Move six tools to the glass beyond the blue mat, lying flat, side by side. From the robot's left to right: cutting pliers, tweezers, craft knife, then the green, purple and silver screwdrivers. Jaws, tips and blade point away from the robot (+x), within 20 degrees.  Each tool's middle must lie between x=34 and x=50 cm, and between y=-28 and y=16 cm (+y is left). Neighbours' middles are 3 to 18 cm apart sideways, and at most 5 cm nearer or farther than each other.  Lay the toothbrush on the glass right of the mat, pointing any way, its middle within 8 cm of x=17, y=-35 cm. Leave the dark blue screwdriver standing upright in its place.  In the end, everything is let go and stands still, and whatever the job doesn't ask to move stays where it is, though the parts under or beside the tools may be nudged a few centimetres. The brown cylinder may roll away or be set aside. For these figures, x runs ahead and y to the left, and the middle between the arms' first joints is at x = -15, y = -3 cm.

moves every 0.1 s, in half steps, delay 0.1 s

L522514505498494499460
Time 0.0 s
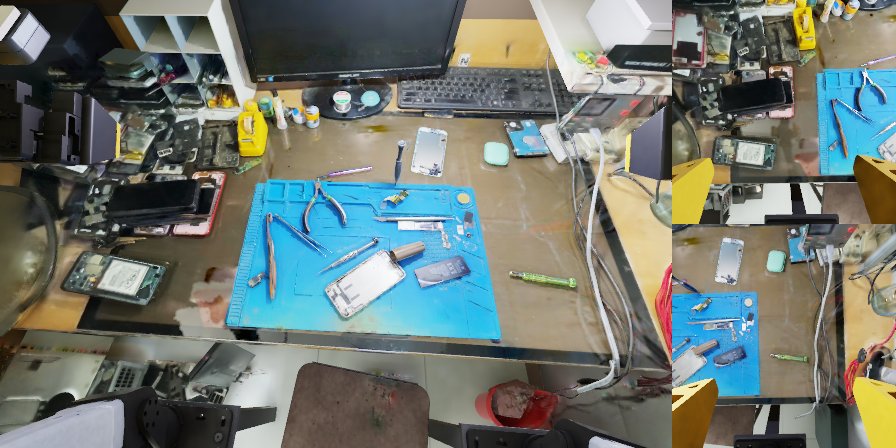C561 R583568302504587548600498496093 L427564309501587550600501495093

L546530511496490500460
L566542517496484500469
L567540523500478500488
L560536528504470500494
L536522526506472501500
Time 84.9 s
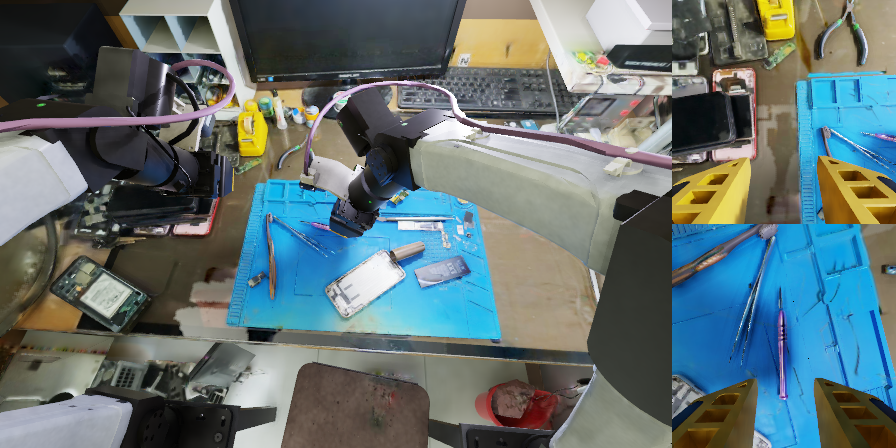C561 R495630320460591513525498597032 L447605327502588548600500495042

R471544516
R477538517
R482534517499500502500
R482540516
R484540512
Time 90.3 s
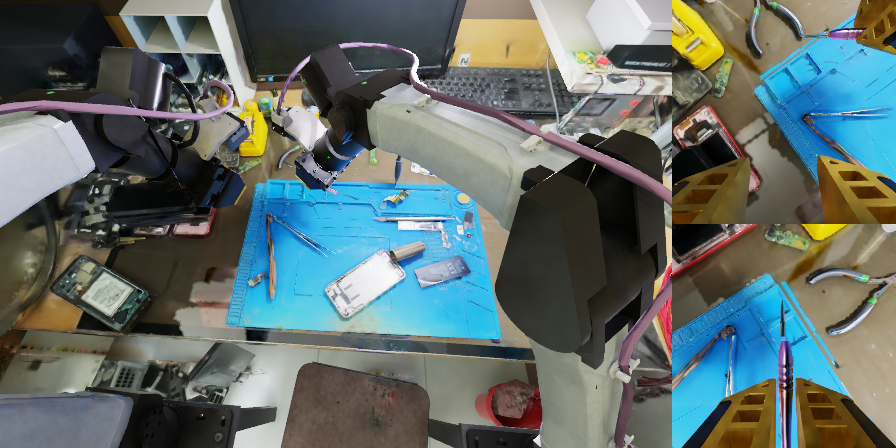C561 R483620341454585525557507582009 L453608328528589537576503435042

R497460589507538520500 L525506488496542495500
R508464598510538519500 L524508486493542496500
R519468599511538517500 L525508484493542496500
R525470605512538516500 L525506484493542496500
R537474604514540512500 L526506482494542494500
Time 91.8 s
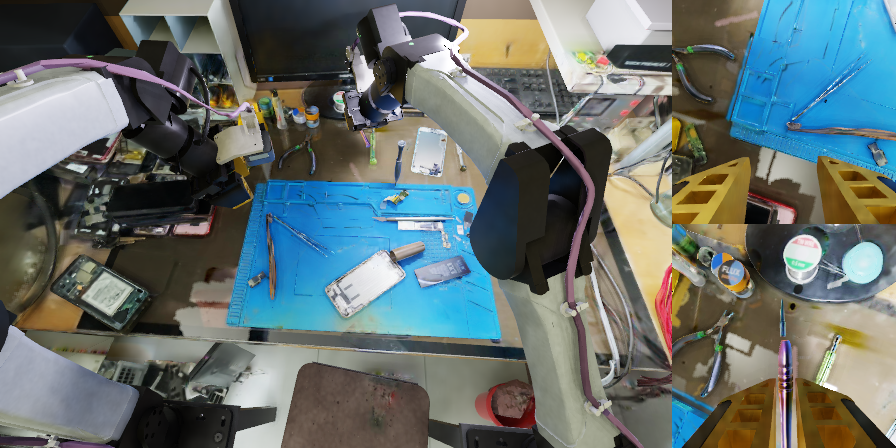C561 R511624376476585547595509531009 L460612329541590514520506402042

R582520524493538501500 L534508466487546495500
R577522521493538501500 L532508467487544495500
R576532519490536501500 L531510464487546495500
R576542514488536500500 L532510463486546497500
R564540512490532501500 L530508462484542496500
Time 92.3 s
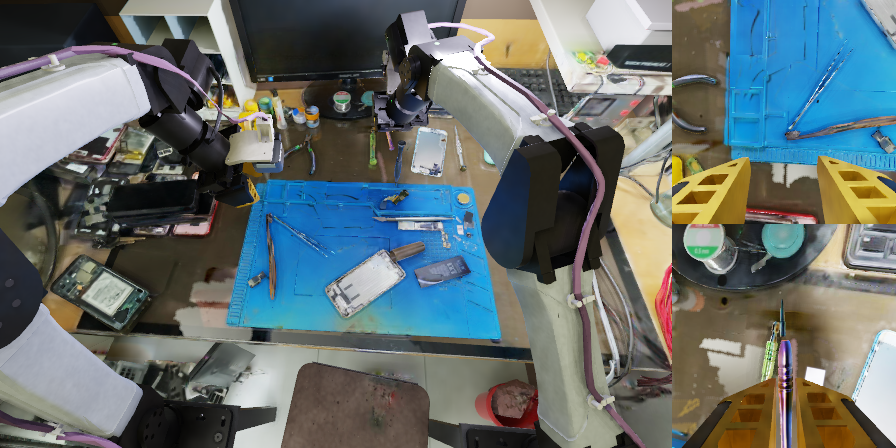C561 R524630377486589544599510511009 L463613330541591505497506400042

R550542513495526502500 L533508461484546496500
R534542512499520502500 L532510458484552496500
R518540512501514503500 L535512457485558499500
R508538514504510502500 L534514455485560499500
R504518523510506503500 L532514454484558500500
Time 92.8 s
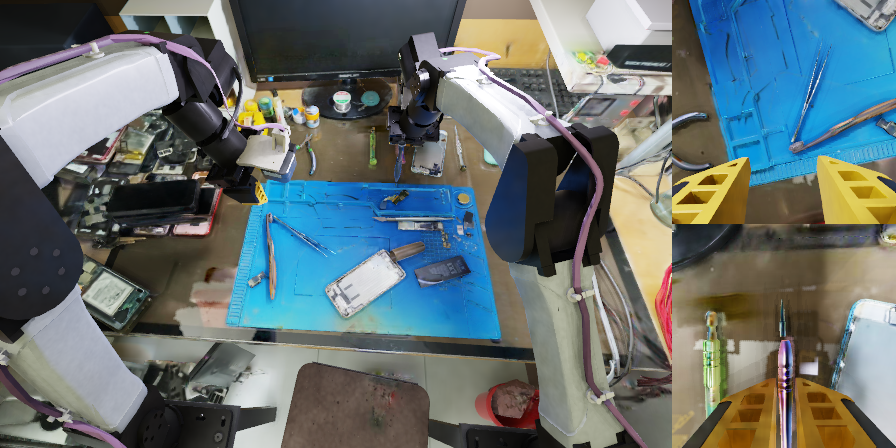C561 R531640376491592537600510500009 L469615330539592493467507406042

R503506524511506504500 L526516453483558502500
R503498524511504504500 L521522452483550502500
R504494523510504503500 L515528451482544504500
R505494521508504502500 L508532452481530506500
R503494520508504502500 L502530458482520504500
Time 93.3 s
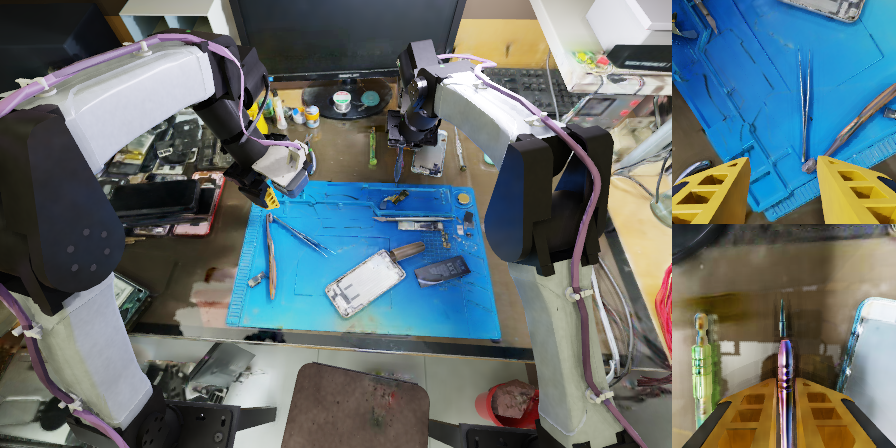C561 R531641377491592539599510499009 L475619328536592482441508420042

R504494518508504502500 L499528461484512505500
R505496516508504502500 L498528462484506505500
R503498511 L498534462482504504500
R503502504 L499536463484504505500
L502536467485504503500
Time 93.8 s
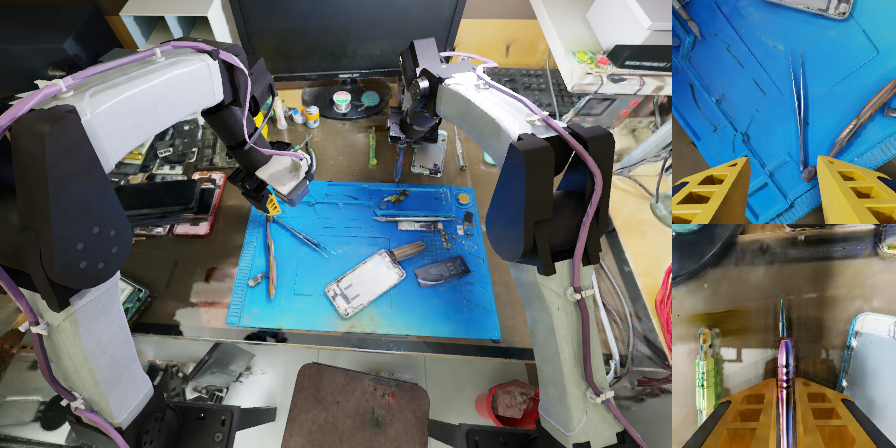C561 R531641379491590543599511498009 L475621327535592481439506421042

L501532469485504503500
L500526470485504503500
L500524470485504503500
R498496499 L500522470485504503500
R498496499 L498522470485504503500
R498496499 L498522470485504503500
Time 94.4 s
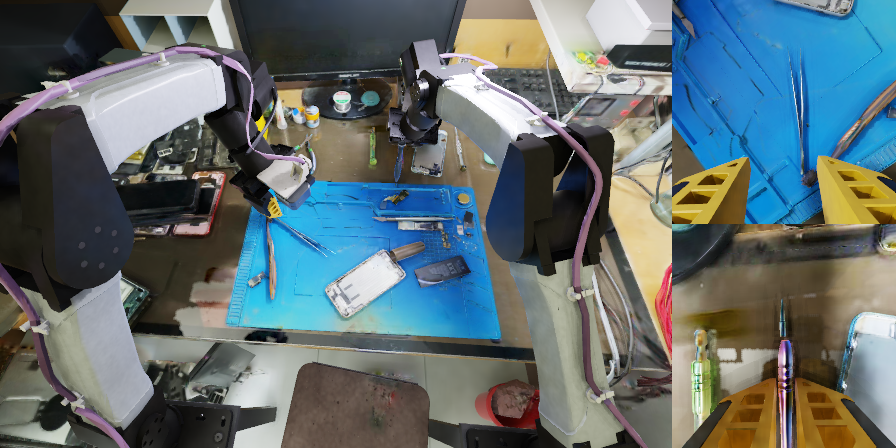C561 R531641379491590542599511498009 L475622327535592480438506421042

R498496499 L499520472486502504500
R498496499 L499512477489502503500
R498496499 L498502483492500502500
R498496499 L497498489
L497496489
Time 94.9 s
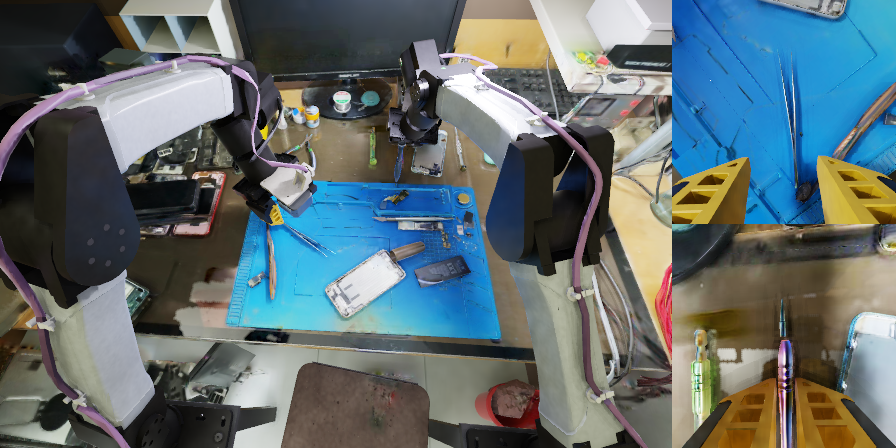C561 R531641379491590542599511498009 L475625325533591476437502422042

L496498491
L497498494
hold
hold
hold
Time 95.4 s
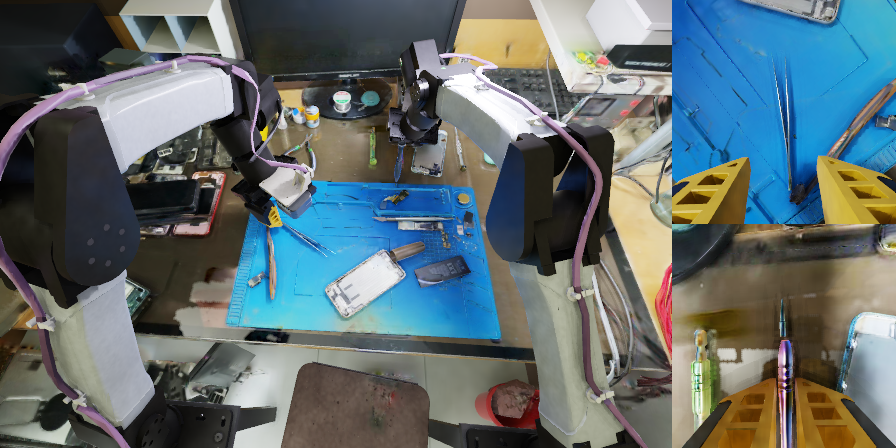C561 R531641379491590542599511498009 L475625323533591474437500422042

hold
hold
R500496500500500500519
R500498500498500499519
R501498498498500499511
hold
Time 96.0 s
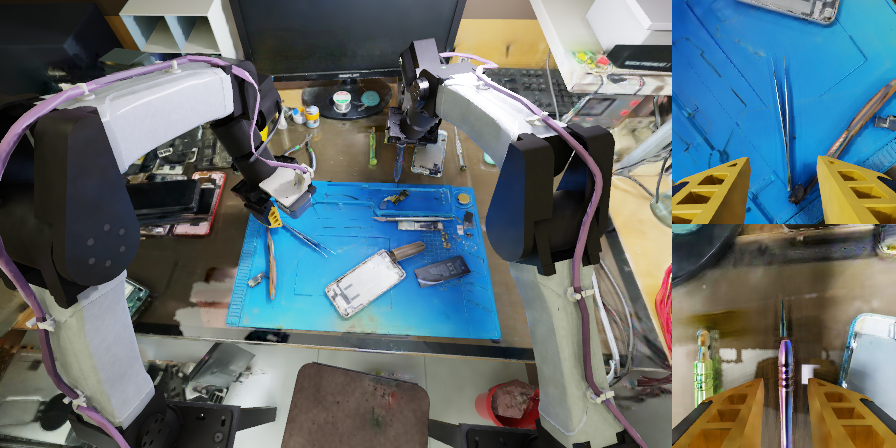C561 R531640379491590543599511498027 L475625323533591474437500422042

R501504498
R500504500
R501476494 L503524495501494498495
R503450490 L504550489501490498495
R504424484 L506560494504490497494
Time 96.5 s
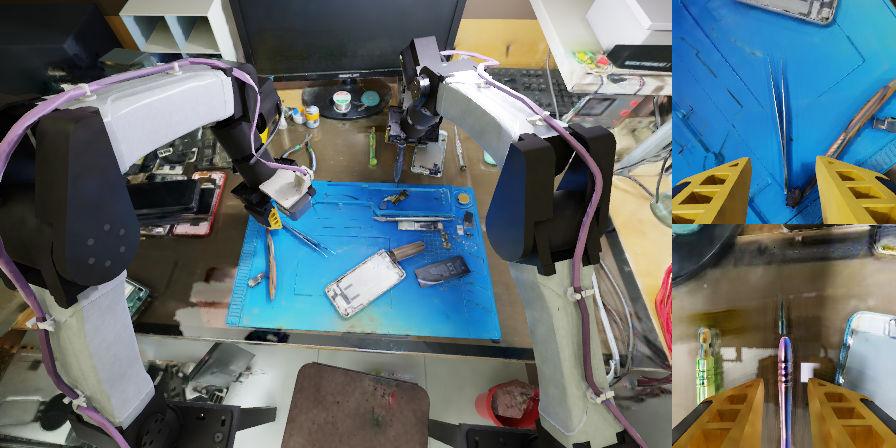C561 R532639378491591540599510497027 L473631319531590469439494421037

R503398481 L512550516512490495494
R503400486 L519528533517494493494
R509400496511496501500 L517522532517496493495
R512402507518492501500 L515522526515496494500
R522414526525484500515 L514522521510498494500
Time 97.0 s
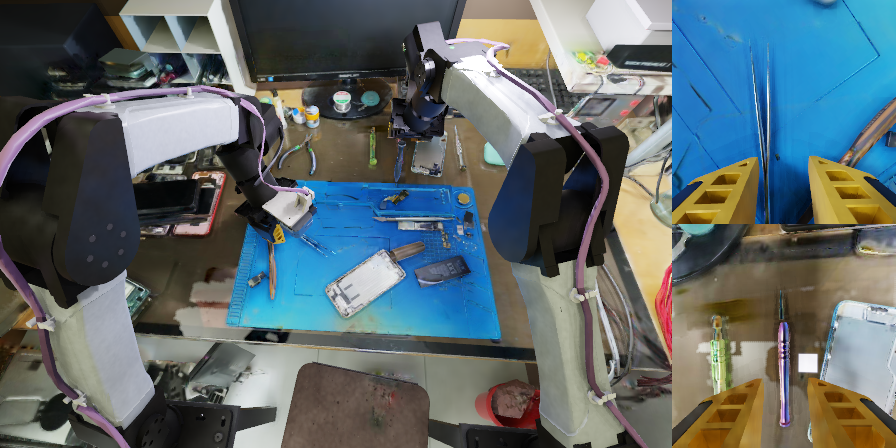C561 R532632376492592539599510498027 L474636319532590472441496420029

R533422543530476498515 L515520519509498496500
R543432555537466499508 L513520518509498496500
R545440563540458501500 L513520518509498496500
R536440556544450503500 L511516517508498498500
R523432554546444507500 L511510517508498498500
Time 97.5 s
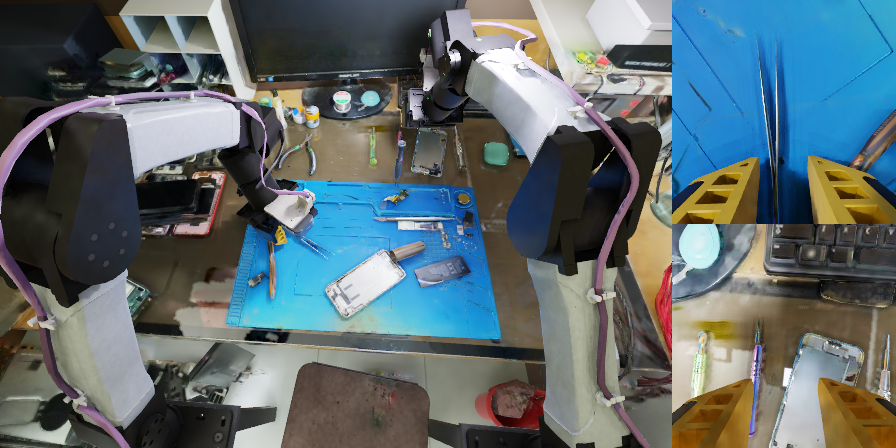C561 R543630383489587548599506513042 L474637320533590473441497419029

R510428535545440509500 L512506516508500498500
R503422524547436510500 L512506516506500497500
R495420497543434510500 L509506512506500497500
R491418479541432509500 L507504508
R484420455536432508500 L507502508
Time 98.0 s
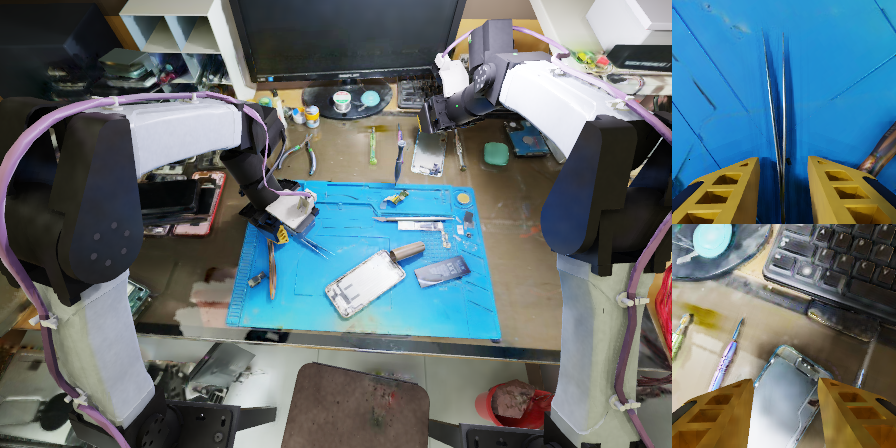C561 R549631381471581550590506542042 L475638321533591474441499419029

R477424437533432506500 L507502508
R475428454530446507500 L505502507
R471434448527448505500 L505502507
R470442438523450503500 L503502506
R475450429519452503500 L504502505
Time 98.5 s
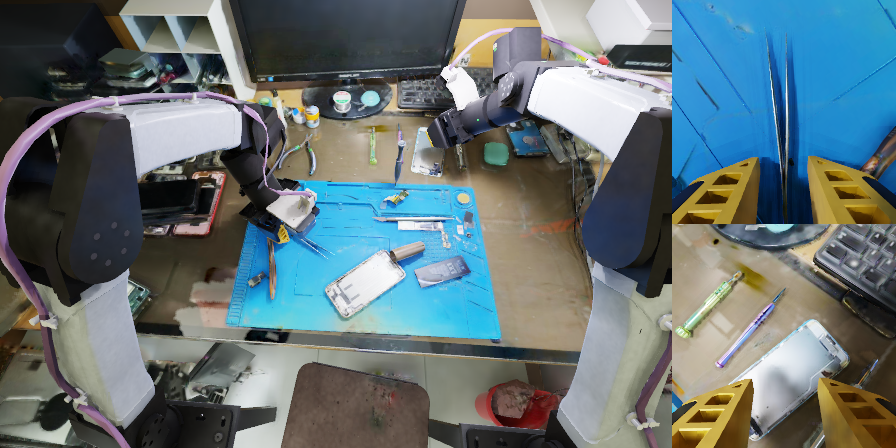C561 R547628369457579544574504567042 L475638321534591475442499419029

R474448422517454502500 L503502504
R473450415514454503500 L503502504
R474456406511454501500 L503502504
R468460403509452500500
R466462399509452500500
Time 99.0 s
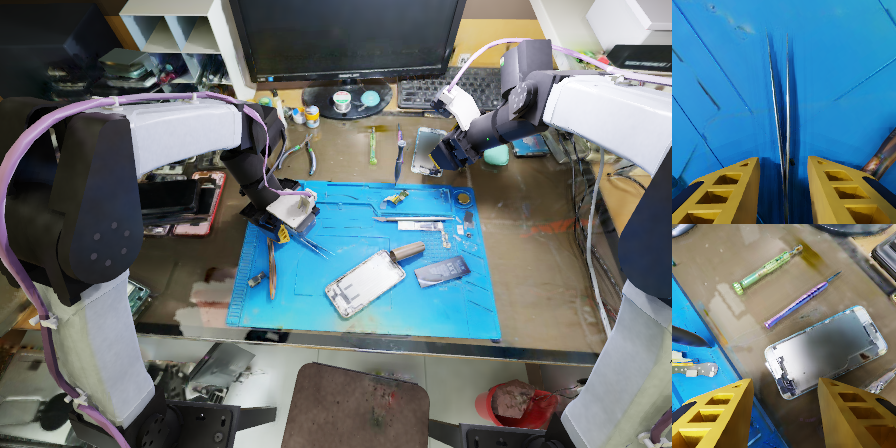C561 R545626354451580535557499582042 L475638321534591475442500419029

R463464400506454501500
R458462397506452501500
R449460397509448500500
R449462409508454502500
R446460411508450502500
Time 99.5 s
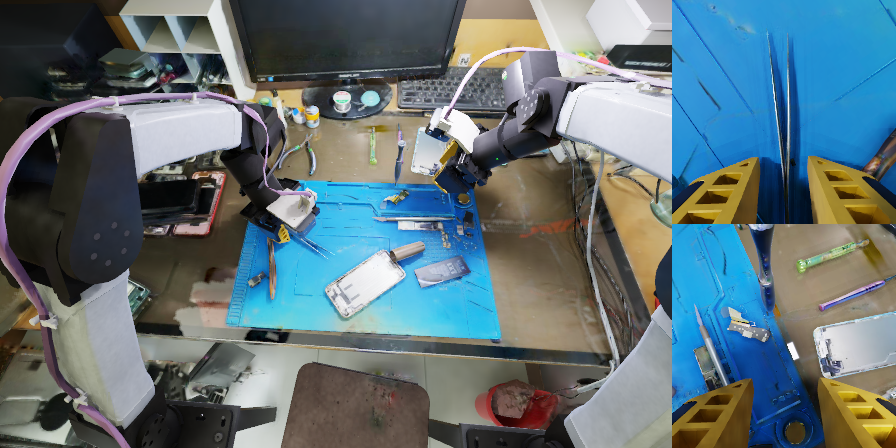C561 R542624339449583524535494593042 L475638321534591475442500419029

R444460415510448503500
R440464422510446503500
R436468429510448503500
R443484446511456506500
R449498459509464509500
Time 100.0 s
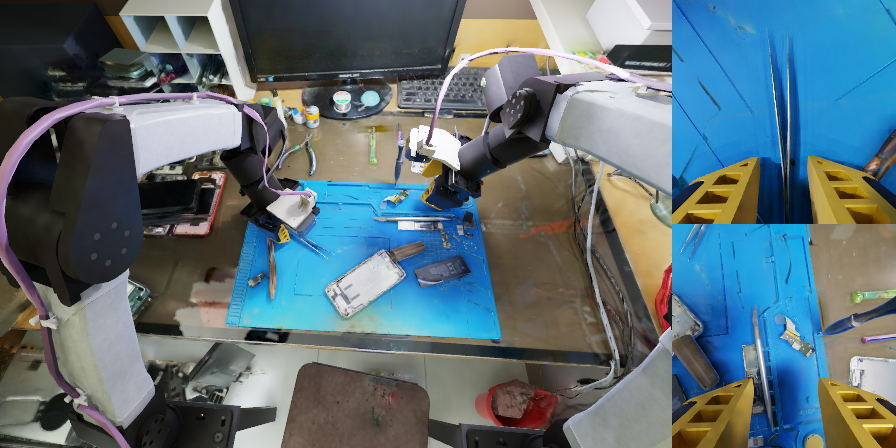C561 R533622329448584514506488599042 L475638321534591475442500419029

R463500468506474510500
R472504476503482511500
R475508479503486511500
R477514480500490512500
R476516482500490512500
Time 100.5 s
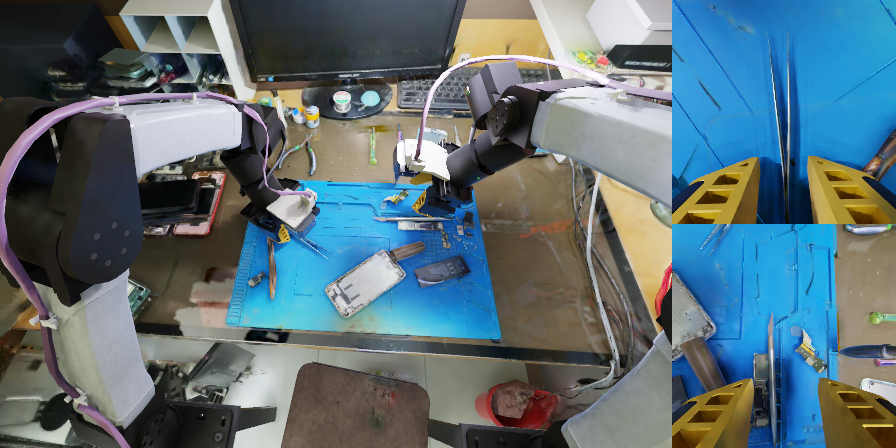C561 R531624327448585511500487599042 L475638321534591475442500419029

R475514487502492513500
R477516488502492513500
R477520488500492512500
R477514488500492512500
R477512488499492511500
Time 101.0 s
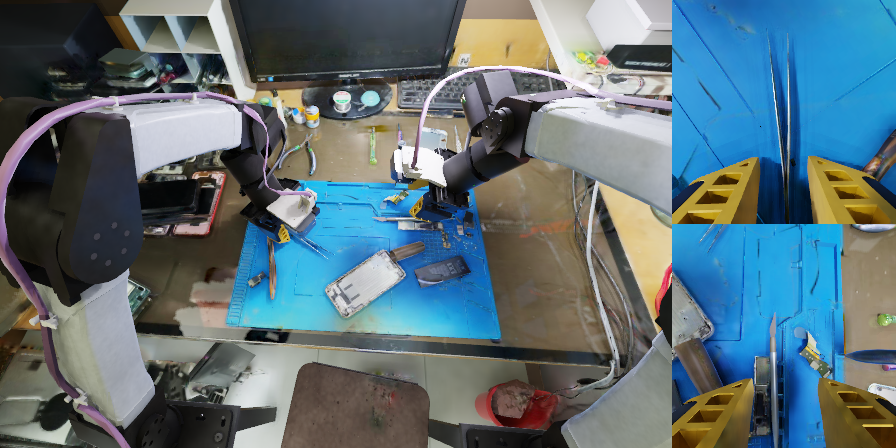C561 R530626328448584512499485599042 L475638321534591475442500419029

R479512484498492512500
R481510485496494511500
R482510483496494511500
R482510483496494511500
R483508486497494510500
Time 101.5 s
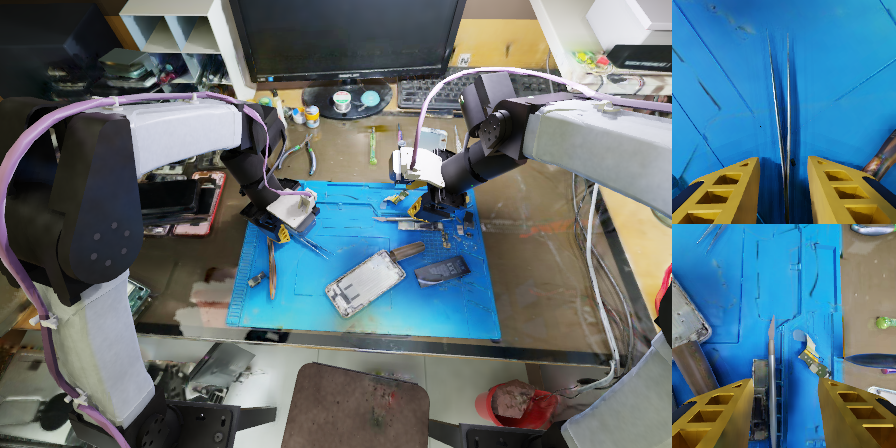C561 R529627326446583511498486599042 L475638321534591475442500419029

R486504492498494508500
R490500497500496504500
R496498498
hold
hold
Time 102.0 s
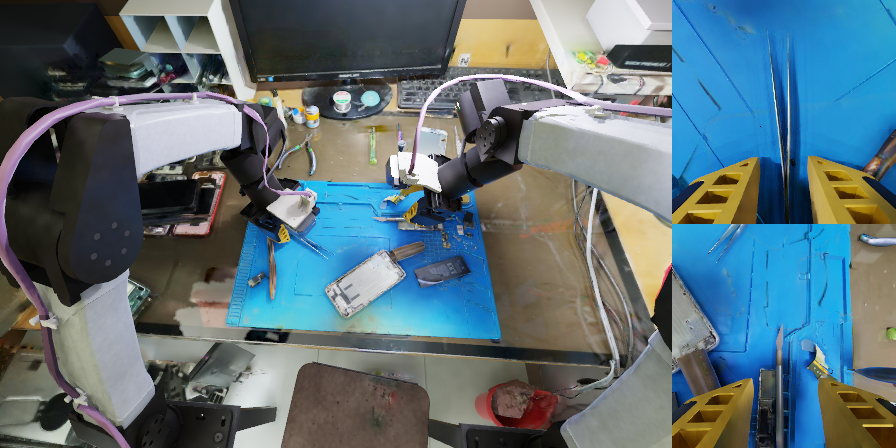C561 R528627326443582510497486599042 L475638321534591475442500419029

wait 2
L502502501500500500495
L501502503500500500495
L500502500500500500494
L499502502500500500494
L499502502502500501494
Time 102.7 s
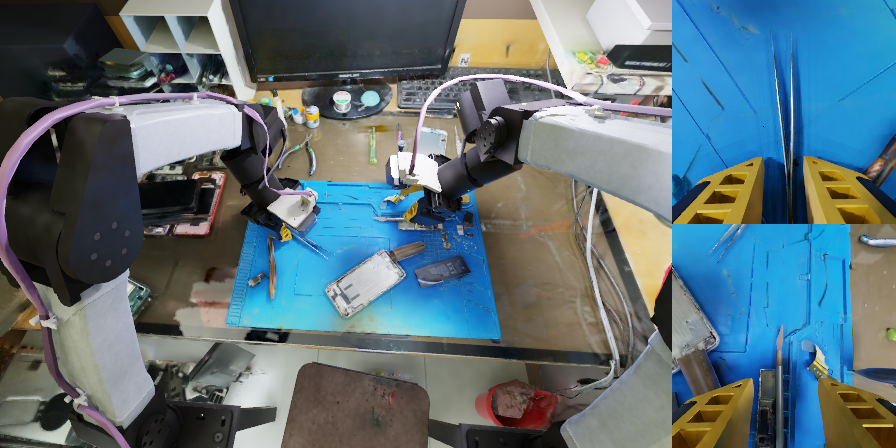C561 R528627326443582510497486599042 L475638322535591476442501419020

L498502499500502500494
L498502499499502502494
L498502499499502502494
L497502501502502501495
L497502501502502501495
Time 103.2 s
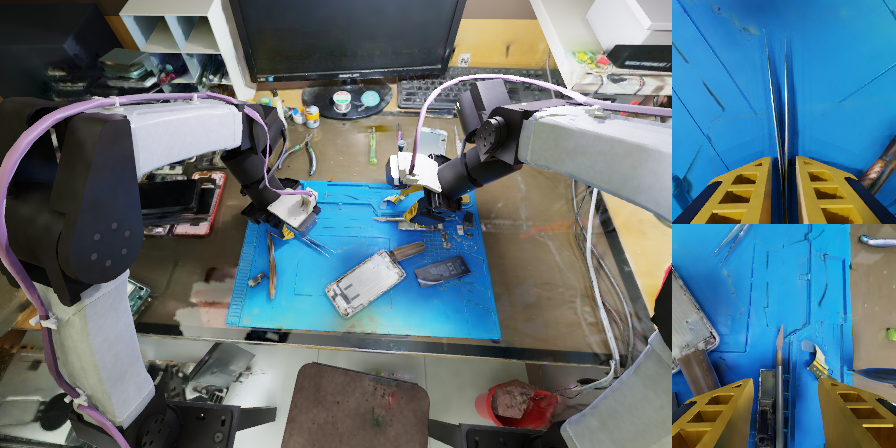C561 R528627326443582510497486599042 L476638322535590476442501418011

L497502501502502501495
L497502501501502503495
L496502500501502503495
L497502501501502503495
L497502501501502503495
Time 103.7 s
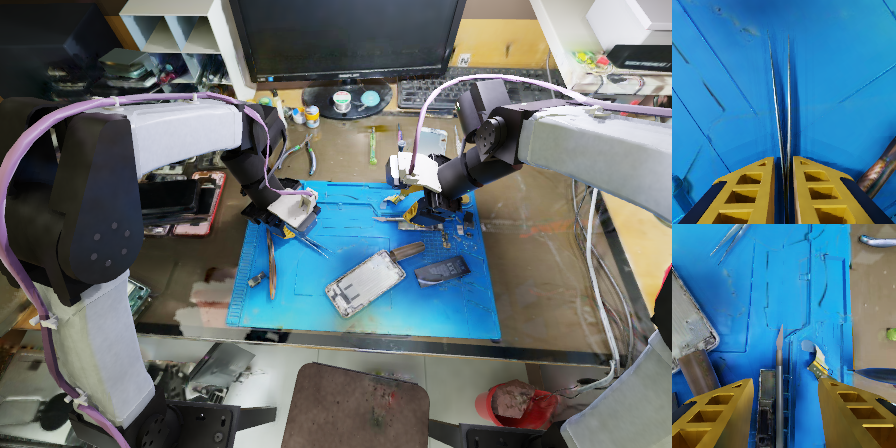C561 R528627326443582510497486599042 L476638321535590476442501418008

L497502501501502503495
L497502501502502501507
L497502501
L497502501
L497504501
L497504501
L496504500
L496504500
L496502500
L496502500
L496504500
L496504500
L496504500
L496502500
L496478500
L496454498
L498432504501498503500
L499412506501494503500
L499408511499482502500
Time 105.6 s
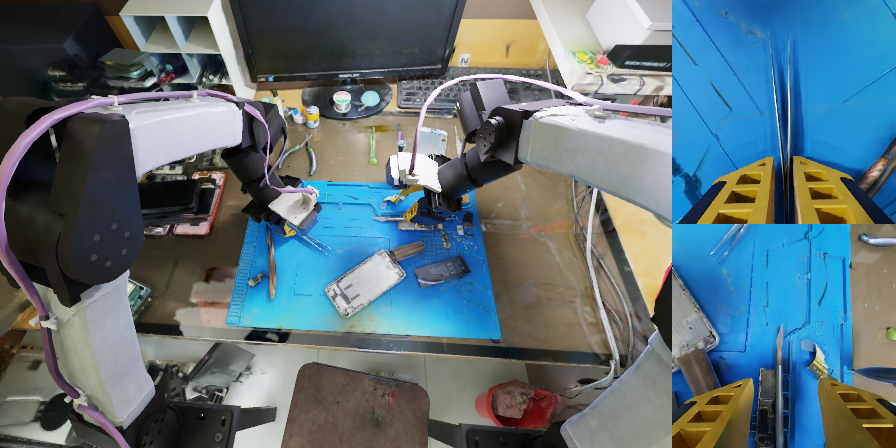C561 R528628326443582510497486599042 L477635324536591478442503419008

L494414506495470502500
L496420507492456502500
L500420516493448501500
L504418527496442498500
L507420538500440496500
